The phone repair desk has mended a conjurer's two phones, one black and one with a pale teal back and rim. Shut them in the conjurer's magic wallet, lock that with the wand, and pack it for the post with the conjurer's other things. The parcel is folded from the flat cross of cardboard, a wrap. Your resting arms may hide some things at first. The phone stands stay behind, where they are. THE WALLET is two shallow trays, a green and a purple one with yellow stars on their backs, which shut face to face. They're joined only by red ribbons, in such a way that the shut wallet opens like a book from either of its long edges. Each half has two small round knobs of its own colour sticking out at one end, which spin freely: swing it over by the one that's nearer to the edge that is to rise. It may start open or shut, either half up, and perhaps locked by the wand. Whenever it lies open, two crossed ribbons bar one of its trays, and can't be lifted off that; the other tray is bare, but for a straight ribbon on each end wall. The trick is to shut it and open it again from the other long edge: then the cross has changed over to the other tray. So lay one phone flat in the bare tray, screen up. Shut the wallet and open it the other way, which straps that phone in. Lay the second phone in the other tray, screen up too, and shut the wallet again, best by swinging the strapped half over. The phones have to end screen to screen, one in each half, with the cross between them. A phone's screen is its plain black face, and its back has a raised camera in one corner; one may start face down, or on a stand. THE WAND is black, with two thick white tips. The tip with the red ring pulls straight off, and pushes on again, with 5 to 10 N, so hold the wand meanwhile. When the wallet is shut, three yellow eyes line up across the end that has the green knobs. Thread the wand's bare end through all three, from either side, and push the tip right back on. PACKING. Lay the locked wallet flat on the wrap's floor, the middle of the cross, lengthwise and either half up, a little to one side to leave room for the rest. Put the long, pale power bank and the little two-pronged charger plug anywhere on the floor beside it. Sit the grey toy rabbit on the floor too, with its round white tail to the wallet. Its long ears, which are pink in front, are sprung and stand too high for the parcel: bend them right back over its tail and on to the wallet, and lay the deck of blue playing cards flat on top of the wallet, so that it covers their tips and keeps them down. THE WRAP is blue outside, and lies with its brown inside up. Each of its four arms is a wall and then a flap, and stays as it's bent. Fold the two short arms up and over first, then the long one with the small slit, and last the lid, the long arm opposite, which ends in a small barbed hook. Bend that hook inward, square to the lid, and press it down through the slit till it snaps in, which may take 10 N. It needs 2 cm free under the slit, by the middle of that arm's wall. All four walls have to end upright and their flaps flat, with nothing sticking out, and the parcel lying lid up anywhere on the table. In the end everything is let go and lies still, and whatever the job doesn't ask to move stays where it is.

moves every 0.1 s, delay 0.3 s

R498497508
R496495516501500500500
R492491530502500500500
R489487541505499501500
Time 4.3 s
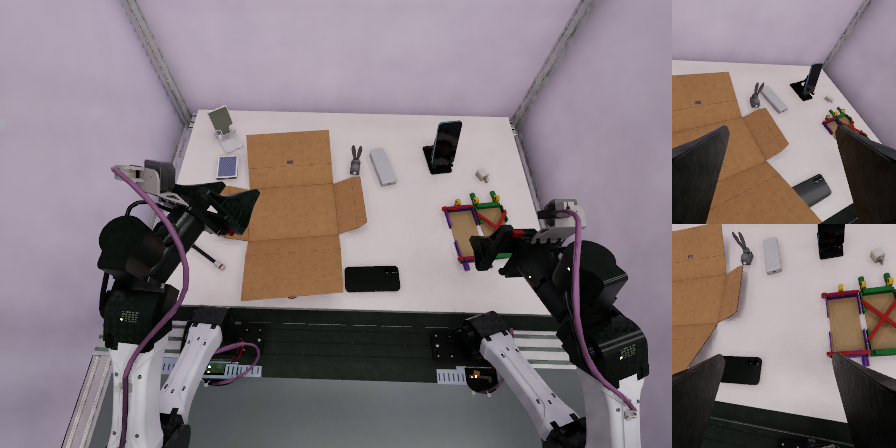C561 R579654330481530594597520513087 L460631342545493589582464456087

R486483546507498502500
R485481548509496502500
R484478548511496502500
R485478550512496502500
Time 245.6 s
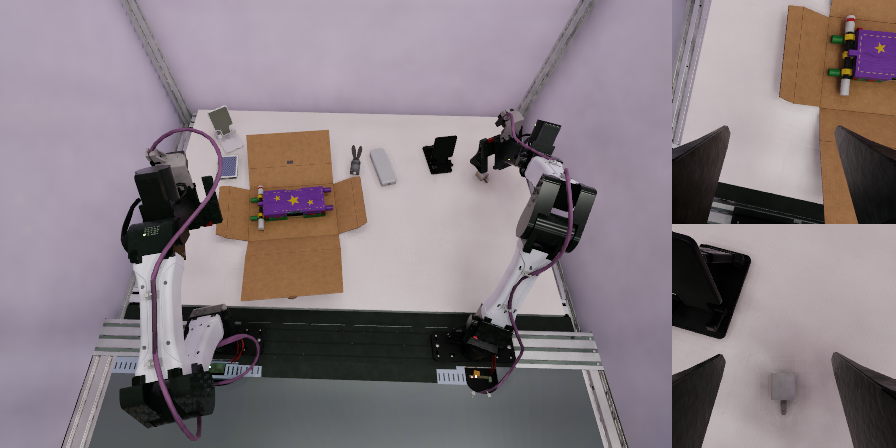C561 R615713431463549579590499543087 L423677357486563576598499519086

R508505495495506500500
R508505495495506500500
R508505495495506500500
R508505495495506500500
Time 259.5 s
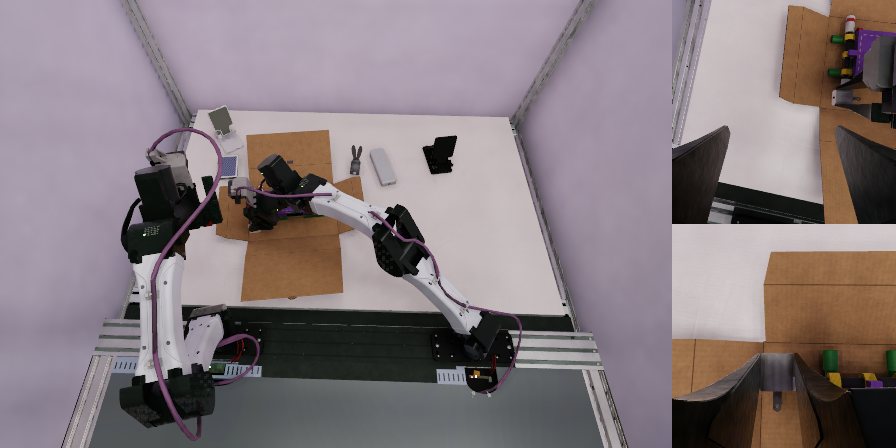C561 R443718370416554487486502599025 L423677357486563576598499519086

R495494501502503500490
R495493501502503501490
R495493501502503501490
R495493501502503501490
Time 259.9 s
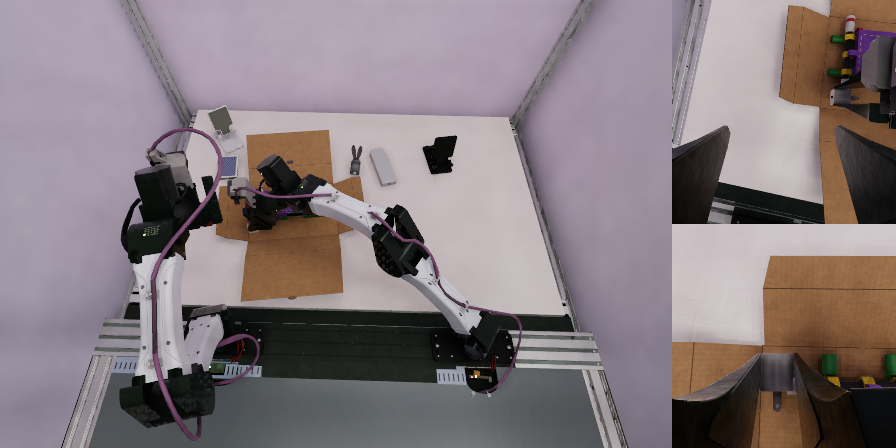C561 R442718370416553487486502599025 L423677357486563576598499519086

R495493501501503500490
R496494501501503500490
R496494500
R497494501
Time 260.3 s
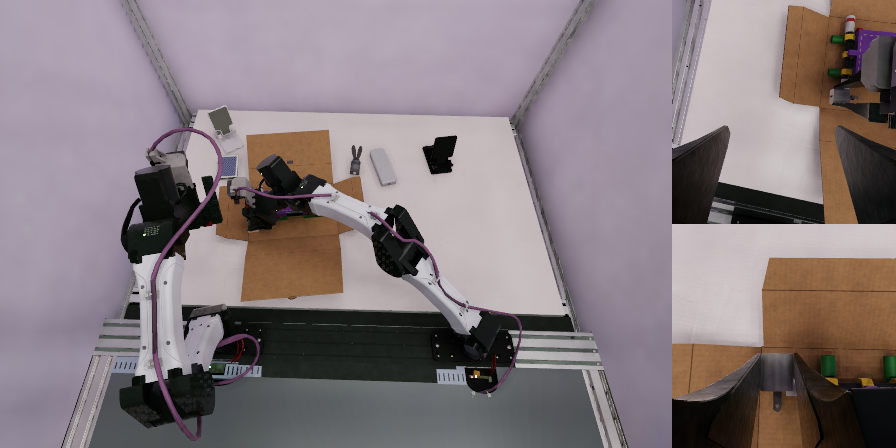C561 R442718370416552488486501599025 L423677357486563576598499519086

R497494502
R497493502
R497493502
R497493502
R497493502
R497493502
R497493501
R497493501
R497493501
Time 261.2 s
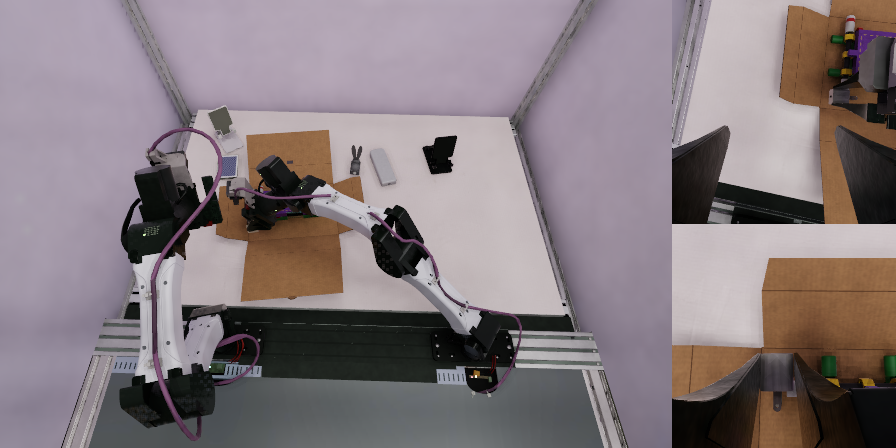C561 R442718370416553489487501599025 L423677357486563576598499519086

R497493501
R497493501
R497493501
R497494500
R498496500
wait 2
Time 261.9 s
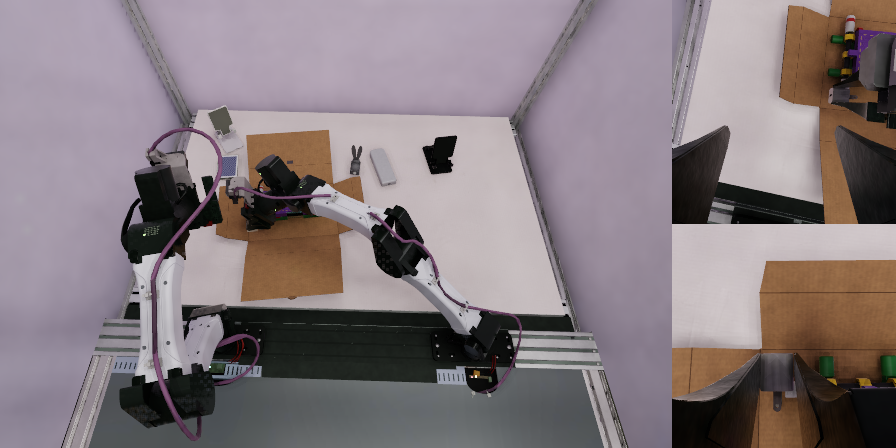C561 R441717371416553490488500599025 L423677357486563576598499519086

hold
R501502500
R501502500
R501503499
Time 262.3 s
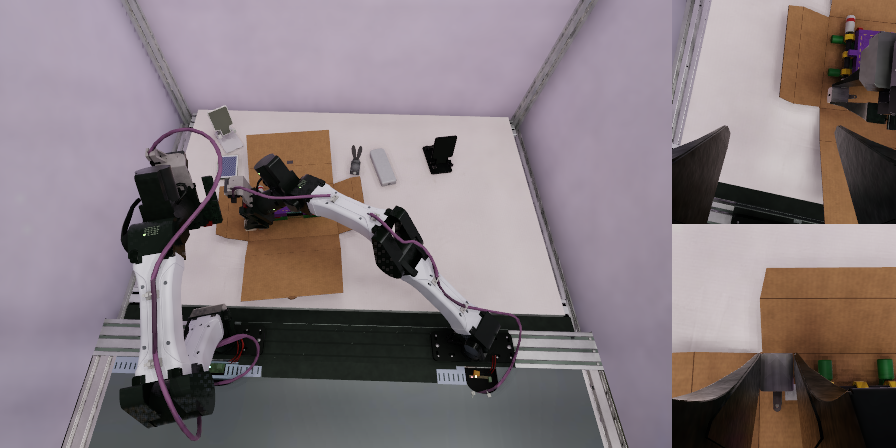C561 R441716370415552491489500599025 L423677357486563576598499519086

R501504498
R500506497
R499509495
R499509495
R500510495
R500509496
R501507498
R501504499
R500502500
hold
